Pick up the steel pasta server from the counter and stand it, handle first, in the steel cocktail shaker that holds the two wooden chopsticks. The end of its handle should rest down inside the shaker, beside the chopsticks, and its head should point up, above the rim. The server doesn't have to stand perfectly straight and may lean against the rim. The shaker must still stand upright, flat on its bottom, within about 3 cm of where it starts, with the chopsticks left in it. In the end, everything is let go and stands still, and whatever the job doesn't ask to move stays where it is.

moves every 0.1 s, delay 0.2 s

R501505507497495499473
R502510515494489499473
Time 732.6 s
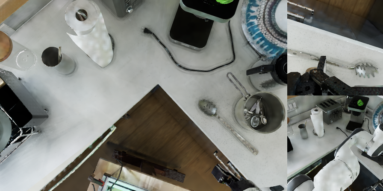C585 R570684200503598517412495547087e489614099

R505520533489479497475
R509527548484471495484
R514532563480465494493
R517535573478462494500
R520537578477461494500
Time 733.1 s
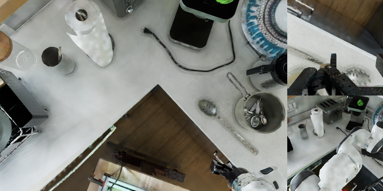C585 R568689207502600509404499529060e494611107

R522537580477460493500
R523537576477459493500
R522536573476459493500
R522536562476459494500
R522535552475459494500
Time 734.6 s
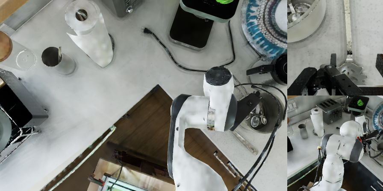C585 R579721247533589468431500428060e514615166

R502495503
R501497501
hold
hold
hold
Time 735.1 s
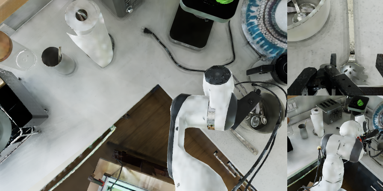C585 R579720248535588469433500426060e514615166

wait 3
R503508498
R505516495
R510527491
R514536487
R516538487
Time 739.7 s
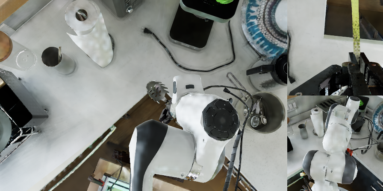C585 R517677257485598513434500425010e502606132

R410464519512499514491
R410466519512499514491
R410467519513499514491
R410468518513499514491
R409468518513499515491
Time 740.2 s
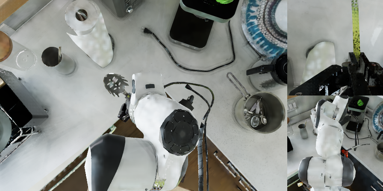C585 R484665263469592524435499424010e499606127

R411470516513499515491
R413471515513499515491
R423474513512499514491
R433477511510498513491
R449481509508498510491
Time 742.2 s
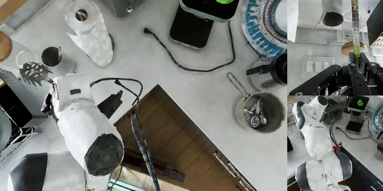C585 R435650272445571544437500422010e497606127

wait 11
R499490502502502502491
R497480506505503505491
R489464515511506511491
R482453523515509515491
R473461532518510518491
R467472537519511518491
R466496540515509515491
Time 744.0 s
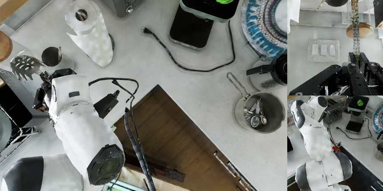C585 R432640276441558555432500427010e497606127

R468515543511507511491
R476527540507504506491
R483530537505503503491
R489530534504501502491
R492529532504501501491
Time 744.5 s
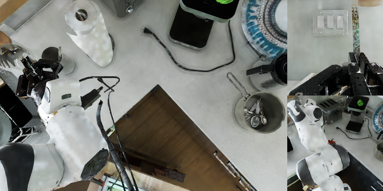C585 R421640286438537569425499434010e495607136

R491527531503500500491
R490533531500500498491
R485529533497500495491
R482522535494501493491
R478516536492501491491
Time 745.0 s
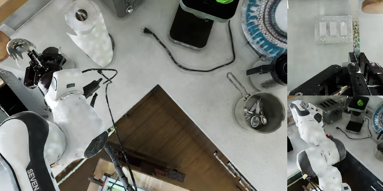C585 R418652294438536570425499434010e492608147

R476514536490502491491
R476515536489502491491
R477519536488502491491
R482528532489501492491
R487536528491501493491
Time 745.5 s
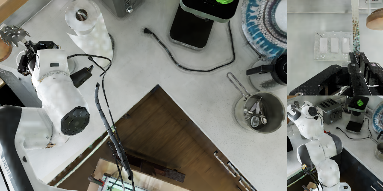C585 R411659304443550565425501434010e488612158

R491540522492501494491
R492542517493500495491
R491537514492500494491
R490532512491500492491
R490524512490500491491
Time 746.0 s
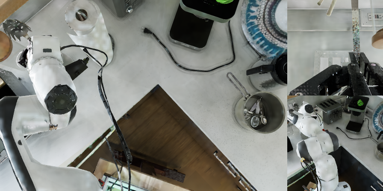C585 R407672310448561560425500434010e484617168

R490519512490501491491
R491516513490501491491
R493515513490501491491
R494515513491501491491
R495514513492502491491
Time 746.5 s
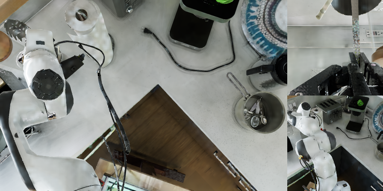C585 R403680312453571552426500433010e480621173

R495514513492502492491
R495513512493502492491
R497512512493502492491
R498511511494502492491
R500508510496503494491
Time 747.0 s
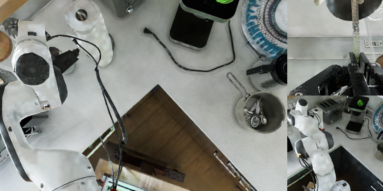C585 R400684313458579545426499433010e477625177

R502506509498503495491
R503505507499503496491
R504504505499502496491
R505504505499502496491
R505503504498502496491
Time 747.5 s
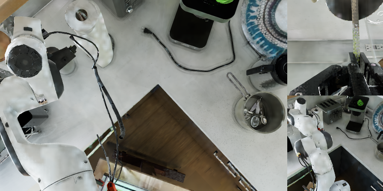C585 R399685315460581542426499433010e475628180

R504503504499502497491
R502502503
R501502502
hold
hold
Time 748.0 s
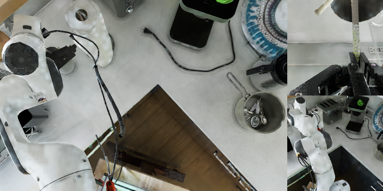C585 R400686316463583542425501434010e474629181

hold
hold
R500501499500500500515
R500501499500500500515
R506496493500500500518
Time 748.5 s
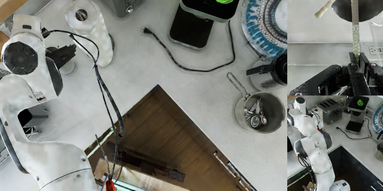C585 R400686316464583542425501434010e474630181

R511491486500500500510
R521483474500500500523
R531476462499500500521
R535475456499500500539
R536476453499499500530
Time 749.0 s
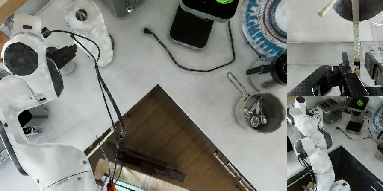C585 R402684315464583543424501435034e475628179

R530484458499499499540
R524491464499498499532
R517499473500498499523
R511503480500498499515
R508505486500498499507
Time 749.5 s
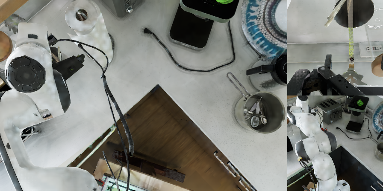C585 R411675305464583543423500436077e482618169

R506505490
R504504492
R504502493
R504501494
R502499496
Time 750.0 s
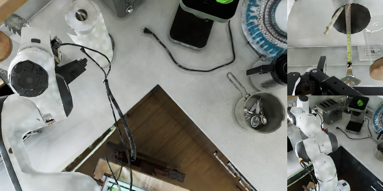C585 R412676302465584542424500436088e483617167

R501499497
hold
hold
R498500502
R499500502
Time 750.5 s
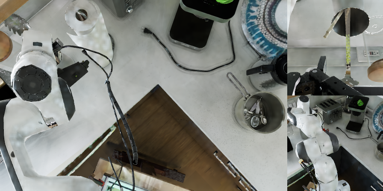C585 R413676301464583542425501434088e484616165

R499500502
R499500502
R499500502
R499500502
R499500502
R499500502
R499500502
R499500502
R499500502
R499500502
R499500502
R499500502
R499500502
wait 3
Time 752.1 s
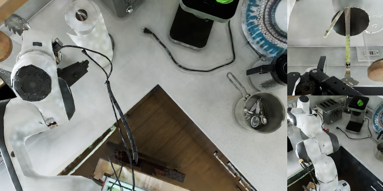C585 R413676301464583542425501434088e484616165

hold
hold
hold
hold
hold
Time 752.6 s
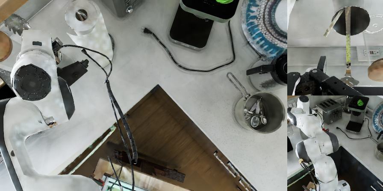C585 R413676301464583542425501434088e484616165

hold
hold
hold
hold
hold
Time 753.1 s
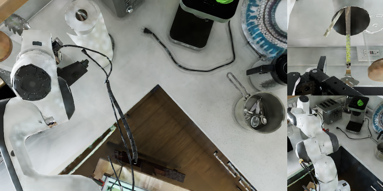C585 R413676301464583542425501434088e484616165

done
